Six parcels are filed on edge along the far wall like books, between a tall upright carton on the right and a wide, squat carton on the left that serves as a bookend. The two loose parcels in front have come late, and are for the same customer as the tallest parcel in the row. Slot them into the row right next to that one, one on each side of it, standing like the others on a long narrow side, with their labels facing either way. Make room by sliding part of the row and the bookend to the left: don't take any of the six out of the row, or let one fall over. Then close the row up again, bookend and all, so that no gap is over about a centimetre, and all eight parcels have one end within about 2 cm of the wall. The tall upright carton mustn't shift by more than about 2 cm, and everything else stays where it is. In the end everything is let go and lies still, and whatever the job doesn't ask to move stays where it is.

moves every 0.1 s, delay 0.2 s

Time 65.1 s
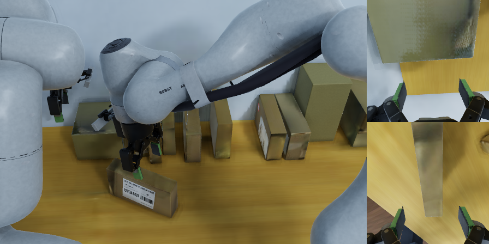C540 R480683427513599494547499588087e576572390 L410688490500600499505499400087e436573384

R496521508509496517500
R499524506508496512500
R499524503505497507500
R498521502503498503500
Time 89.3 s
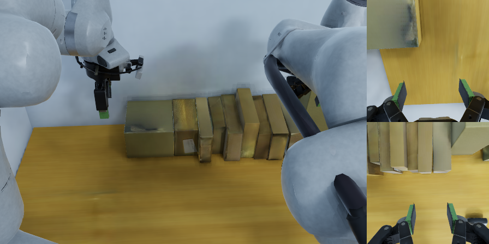C540 R581648451499594534600499505055e555564315 L451664465500600500505500400087e438556353

hold
L500498501
L500498501
L500498501
L501498501
L501498501
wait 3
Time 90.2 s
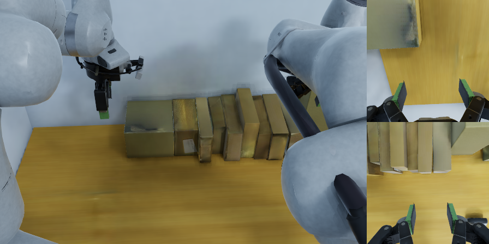C540 R581648451499594534600499505055e555564315 L451665465500600500505500400087e438556354

hold
hold
hold
hold
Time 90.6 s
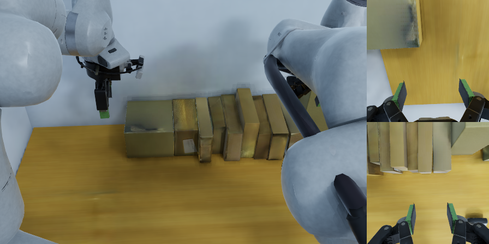C540 R581648451499594534600499505055e555564315 L451664466500600500505500400087e438556354

done
